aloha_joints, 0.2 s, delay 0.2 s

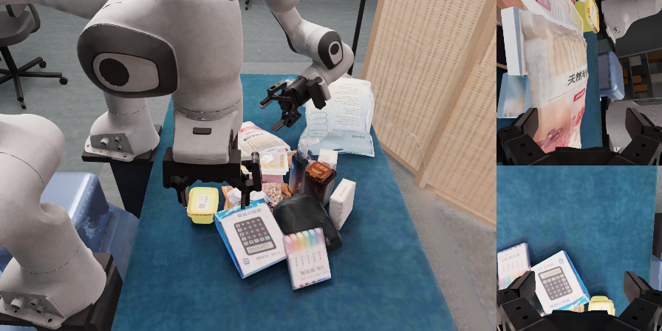R joints 1 -41 -1 -153 -1 112 44, 328 -252 316, -1 0 -100, -100 -2 1, 85. L joints 10 46 10 -95 -24 72 51, 409 297 93, -73 -58 -37, -43 -3 90, 85. Camera 406 -653 770, -4 73 -68, 100 6 0
[0.171, 0.796, 0.182, -1.665, -0.413, 1.264, 0.890, 1.00, 0.010, -0.711, -0.014, -2.670, -0.013, 1.949, 0.768, 1.00]

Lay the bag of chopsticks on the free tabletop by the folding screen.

[0.181, 0.809, 0.173, -1.653, -0.419, 1.257, 0.894, 1.00, 0.010, -0.711, -0.014, -2.670, -0.013, 1.949, 0.768, 1.00]
